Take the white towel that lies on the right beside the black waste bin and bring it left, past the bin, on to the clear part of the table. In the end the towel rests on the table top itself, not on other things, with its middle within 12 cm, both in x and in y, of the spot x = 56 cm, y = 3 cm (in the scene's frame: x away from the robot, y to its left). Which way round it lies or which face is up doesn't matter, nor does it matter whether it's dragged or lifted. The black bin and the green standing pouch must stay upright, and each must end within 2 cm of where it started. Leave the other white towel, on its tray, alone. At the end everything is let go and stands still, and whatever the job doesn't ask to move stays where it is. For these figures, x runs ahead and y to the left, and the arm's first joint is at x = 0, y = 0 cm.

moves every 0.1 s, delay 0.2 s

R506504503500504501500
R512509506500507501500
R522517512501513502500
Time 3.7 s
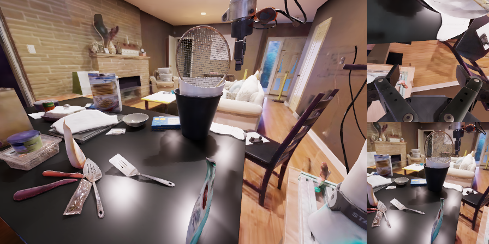C524 R556505408520597514538479590089e611433301

R529523516501518503500
R532529520502522504500
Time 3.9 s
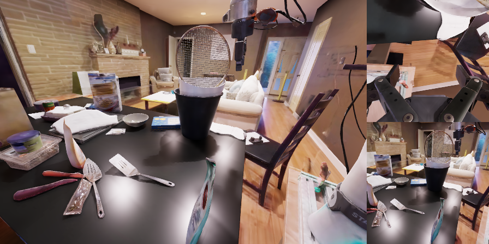C524 R558506408521597513541480589089e611433301

R533532522502523505500
R525527518502520505500
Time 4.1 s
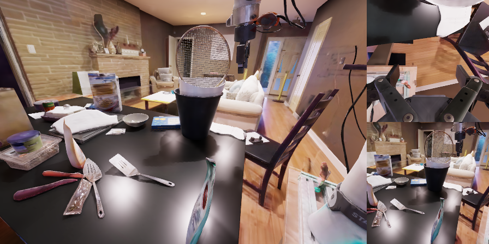C524 R563509411521597511549480585089e611433302

R524528518502520505500
R523529518502521505500
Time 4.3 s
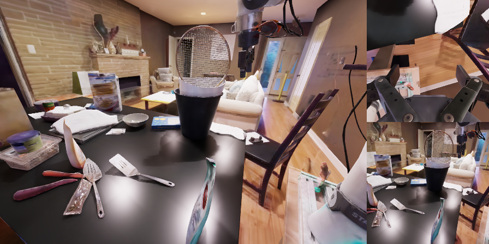C524 R568513414521597509558480579089e611433303

R519526516502519505500
R520530517502520505500
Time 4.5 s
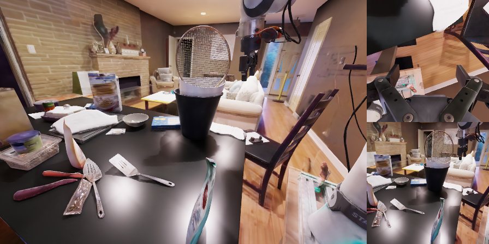C524 R572517416520598508565481573089e610433304

R521532518502521505500
R518529516502519505500
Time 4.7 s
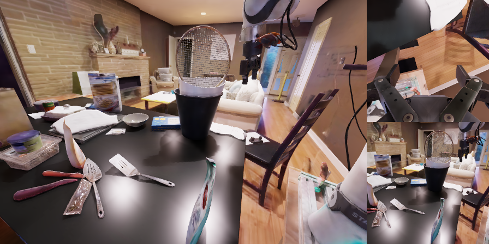C524 R576521418519598506572482567089e609433306

R519532517502520505500
R520534518502521505500
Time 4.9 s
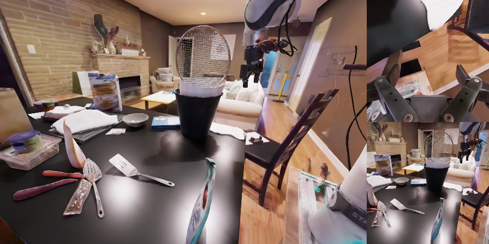C524 R579525420518598505578483560089e608433307

R517530516502519504500
R517533517502520504500
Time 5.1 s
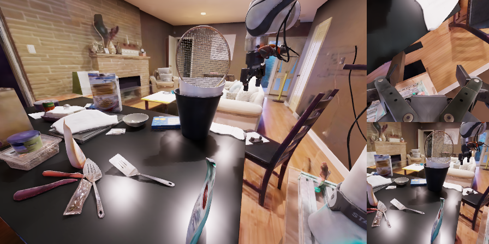C524 R582530422517599504584484552089e607433310

R516536518502521504500
R514532516502519504500
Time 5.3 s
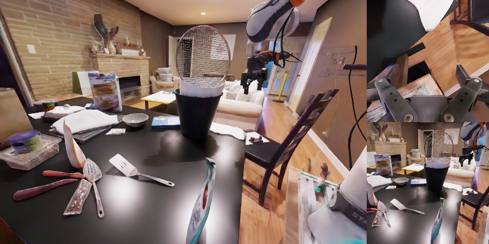C524 R584533424516599503587485546089e606433312

R515536517502520504500
R515538517502521504500
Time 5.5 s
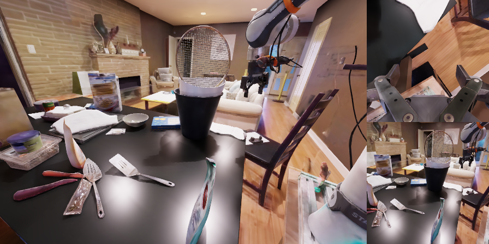C524 R587539426514599501592486536089e604434315

R512534516502519504500
R512537516502520504500
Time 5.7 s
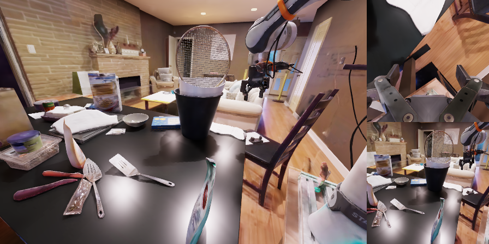C524 R590544428513599501595488527089e603434319

R511540517502521504500
R510535516502519503500
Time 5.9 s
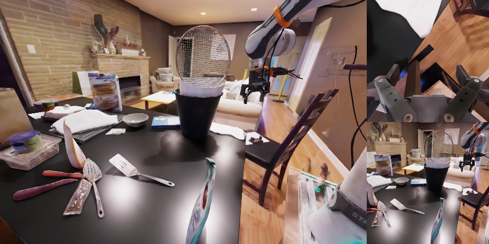C524 R592550430511599500598489518089e601435322

R510538516502520503500
R509541517502521503500
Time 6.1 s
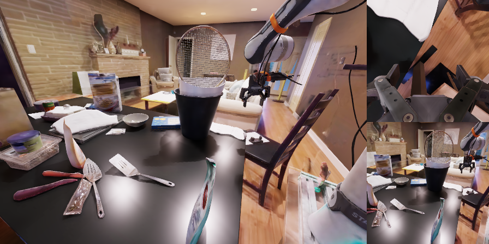C524 R593554432509600499599491511089e599436325

R507535516502519503500
R507538517502520503500
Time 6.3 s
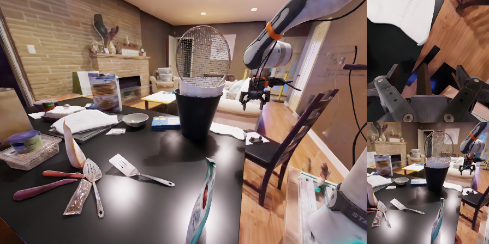C524 R594561433507600499600493500089e597438330

R506537518502520502500
R505535519502519502500
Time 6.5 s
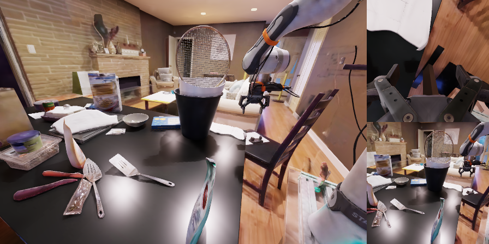C524 R595566434505600498599495491089e595439333

R504531518502517502500
R503527517502515502500
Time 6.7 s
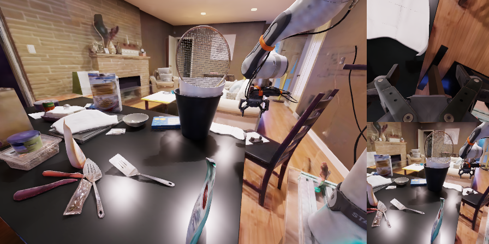C524 R596572436504600498598496481089e593441337

R501522515502513501500
R500517513502511501500
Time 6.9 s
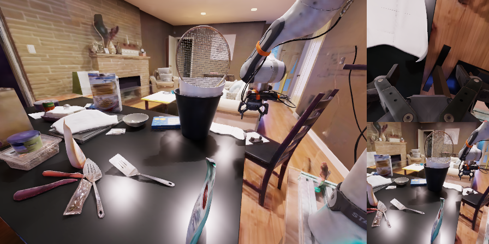C524 R596577437503600498596497474089e591443341

R499511511502508501500
R499508511502506501500
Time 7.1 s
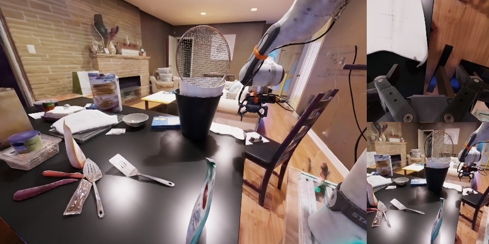C524 R597580438502600498595497469089e590445343

R499508510501506502500
R499508510501507502500
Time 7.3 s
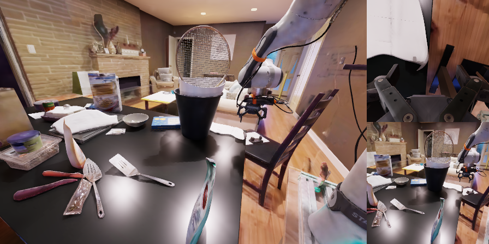C524 R597582439502600499594497466089e589446345

R499509510501507502500
R499509509502506501500
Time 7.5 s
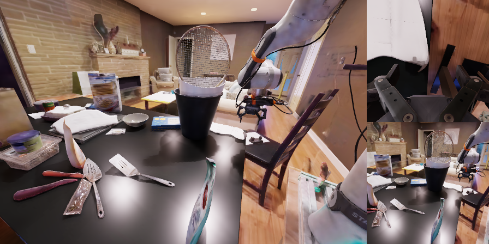C524 R597583439502600499593498464089e589447345

R499509509502505501500
R498506508502504501500
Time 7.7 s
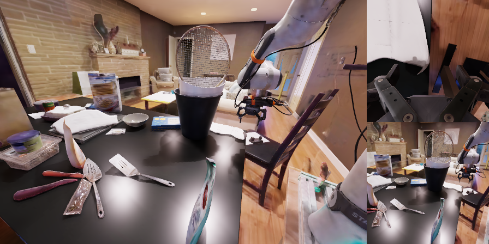C524 R597584439501600498592499462089e589447346

R499504508501504501500
R499501508501503501500
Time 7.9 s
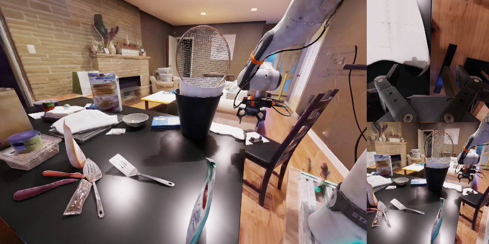C524 R597585440501600499592499460089e588448347

R499500508501503501500
R499500507
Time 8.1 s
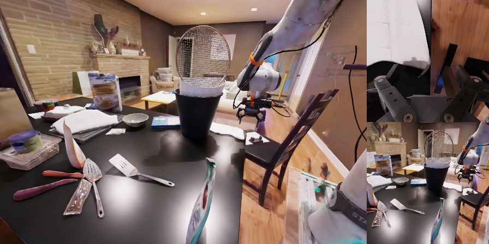C524 R597586440501600499592499460089e588448347

R499500506
R498501506
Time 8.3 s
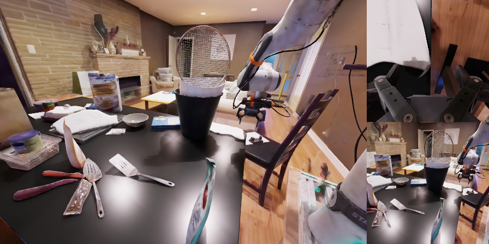C524 R597586440501600499591499460089e588448348

R498501505
R499501505
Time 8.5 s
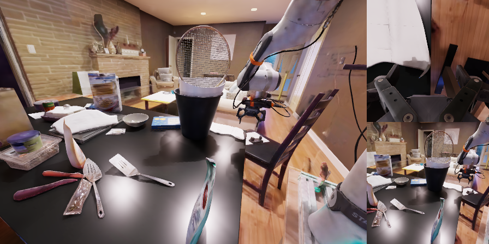C524 R597586440501600499591499459089e588448348

R499501504
R499500504
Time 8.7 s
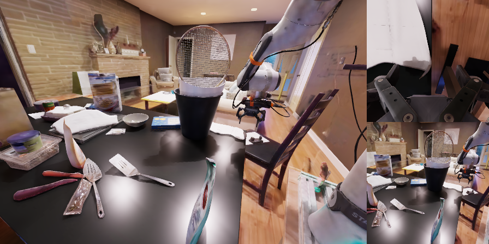C524 R597586440500600499591499459089e588448348

R499500504
R499500504
R499500504
R499500503
R499500503
hold
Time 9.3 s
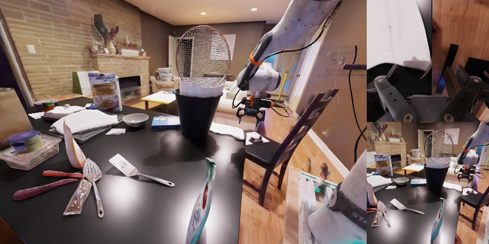C524 R597586441500600499591500458089e588448348

hold
hold
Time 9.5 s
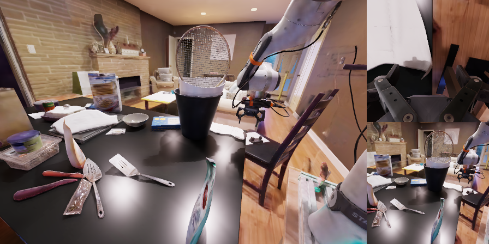C524 R597586441500600499591500458089e589449348

hold
R500508500
R500515499
R500525498
R500529497
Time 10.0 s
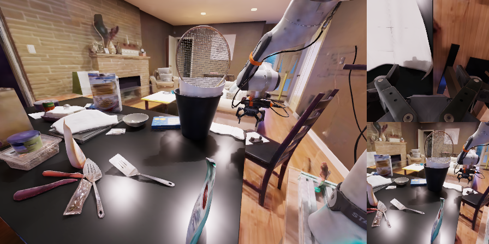C524 R596586441500600499590500457089e588449349

R500529497
R501525497501497499500
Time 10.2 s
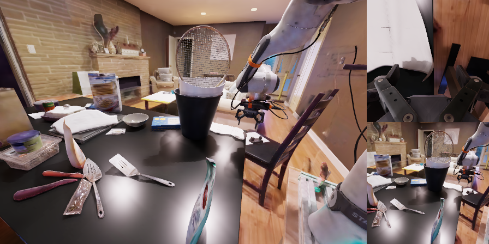C524 R596590441499600499590500456089e588450350

R501520498501496500500
R501515499501496500500
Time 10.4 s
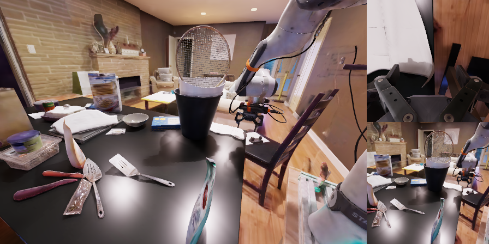C524 R596594440500600499589500455089e587452352

R502511499501496500500
R502509500501496500500
